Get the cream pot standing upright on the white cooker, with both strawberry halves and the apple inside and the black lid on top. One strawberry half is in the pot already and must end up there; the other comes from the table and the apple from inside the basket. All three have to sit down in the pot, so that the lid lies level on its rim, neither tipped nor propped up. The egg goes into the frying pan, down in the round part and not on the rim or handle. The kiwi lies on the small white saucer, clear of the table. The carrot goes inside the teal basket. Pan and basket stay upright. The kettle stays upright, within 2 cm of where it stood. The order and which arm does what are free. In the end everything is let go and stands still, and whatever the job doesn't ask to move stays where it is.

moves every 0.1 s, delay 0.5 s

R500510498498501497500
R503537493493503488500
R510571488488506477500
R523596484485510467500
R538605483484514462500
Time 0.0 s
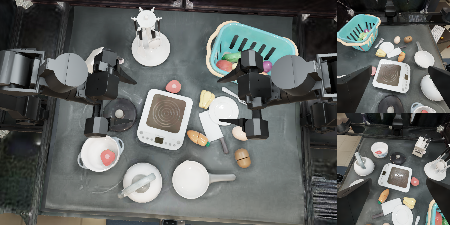C578 R526652289424565502501499600086 L477653293579562495494500400086

R551599484487516461500
R557583487491517463500
R552561491495515470500
R535535494497510481500
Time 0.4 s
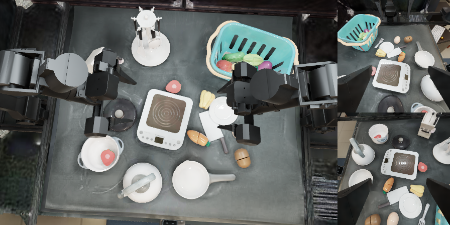C578 R531676285445584498512510599086 L477653293579562495494500400086

R515513497499504492500
R503502499
hold
hold
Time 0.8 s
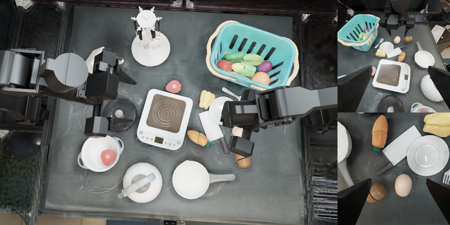C578 R552709280491599493540510591086 L477653293579562495494500400086

hold
R499504499501500500480
R499508500501500500480
R500510500502500499492
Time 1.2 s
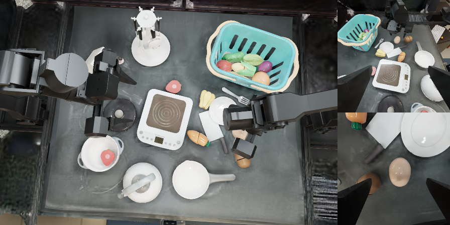C578 R556712279498600493544507589086 L477653293579562495494500400086

R500509500502500499510
R500508500
R500507500502500499500
R500506500
R499505500
R499506501501500499500
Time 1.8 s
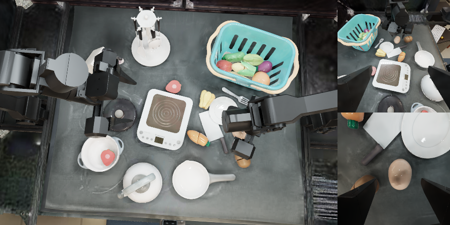C578 R556715279499600495544505590066 L477653293579562495494500400086

R500505500
R500505500502500500500
R500504500
R500505500501500499500
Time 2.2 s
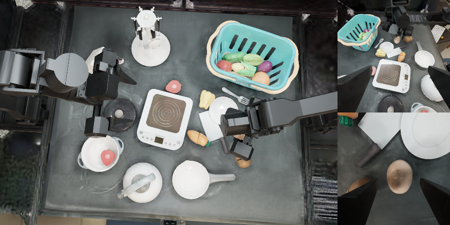C578 R556718279499600497544503590065 L477653293579562495494500400086

R500504500
R499504500501500500500
R499504500502500500500
R500505500
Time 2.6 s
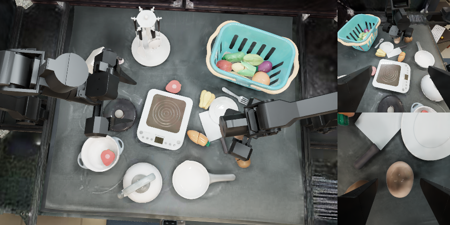C578 R556720279500600499543501590065 L477653293579562495494500400086

R500504500
R500504500501501499500
R500503500
hold
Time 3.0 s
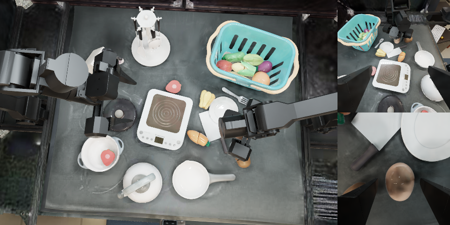C578 R556722279501600500544500590065 L477653293579562495494500400086

hold
hold
R499499499500499500470
R500499500500500500470
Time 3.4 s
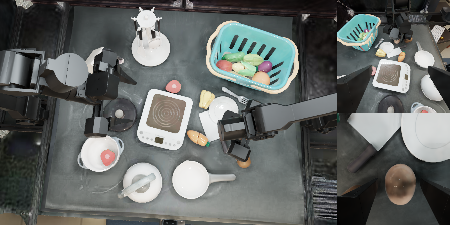C578 R556723279502600502544498590065 L477653293579562495494500400086

R500500500500500500483
hold
hold
hold
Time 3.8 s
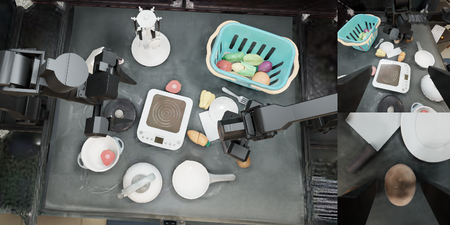C578 R556723279502600502544498590053 L477653293579562495494500400086

R501478500500500500506
R501455501
R491449491
R480454481
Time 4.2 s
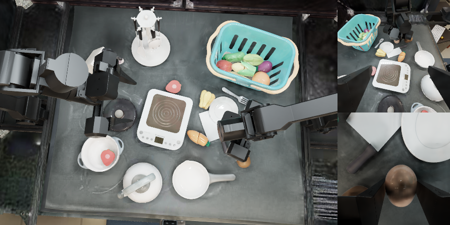C578 R556723279502600502544498590040 L477653293579562495494500400086

R485474485
R496492496
hold
hold
hold
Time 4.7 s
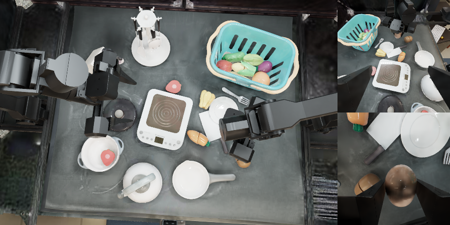C578 R552706276501600502544498590040 L477653293579562495494500400086

R495500498
R482501490501501502500
R465502479502500504500
R452506469503500505500
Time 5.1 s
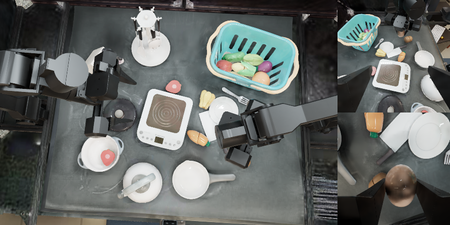C578 R551704274501600502544498590040 L477653293579562495494500400086

R445511460503500506500
R445516453502500507500
R450519449502500508500
R459521451501500507500
R469520460501501505500
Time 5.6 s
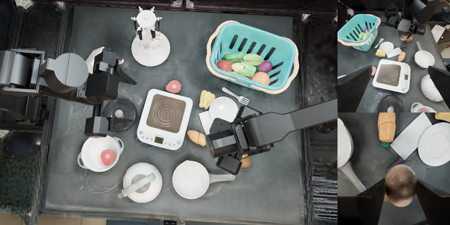C578 R539705267498600505544497590040 L477653293579562495494500400086

R481513476501501503500
R492505491
R499501498
hold
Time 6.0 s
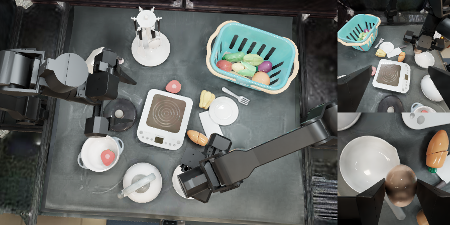C578 R519714248488599508544498590040 L477653293579562495494500400086

hold
hold
R500505500
R499514500
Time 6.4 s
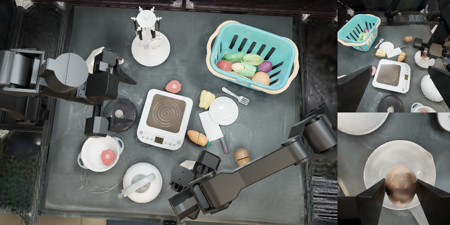C578 R515718242486599509545498590040 L477653293579562495494500400086

R499518501
R500511501
R500503500
hold
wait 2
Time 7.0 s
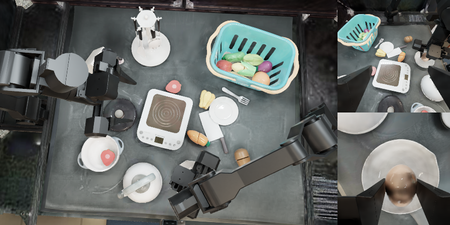C578 R515722242486599509545498589040 L477653293579562495494500400086

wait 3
R500499500499500500527
R500498500499500500527
R501477500500500500518
R501456501
R515449507500506500500
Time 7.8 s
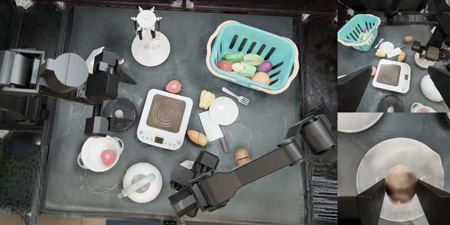C578 R515723242486599509545498589040 L477653293579562495494500400086

R528456513500512499500
R520477509500510500500
R507494503500504500500
hold
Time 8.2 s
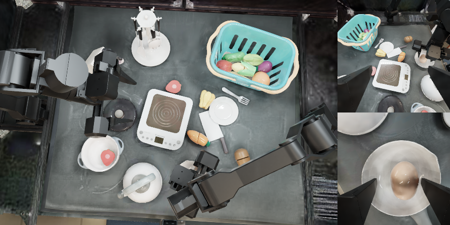C578 R515714242486599509545498589067 L477653293579562495494500400086

hold
hold
R503500501
R509502503501505499500
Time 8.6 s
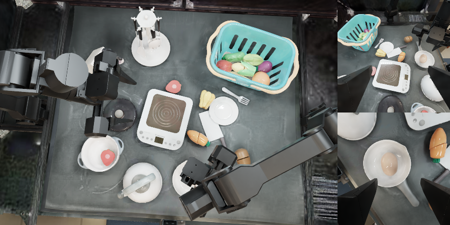C578 R521703245486599510555499584067 L477653293579562495494500400086

R517504504501510499500
R525507507501515500500
R532509510501519500500
R535511513502521501500
R538513515502522501500
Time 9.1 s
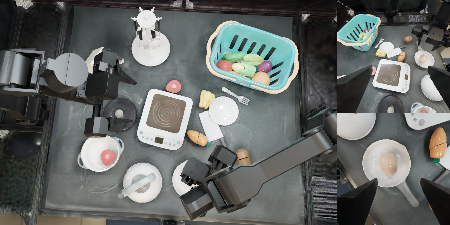C578 R522703245487599511556498583067 L477653293579562495494500400086

R539513517503522502500
R538513517503522502500
R535513518503520502500
R530512516502516503500
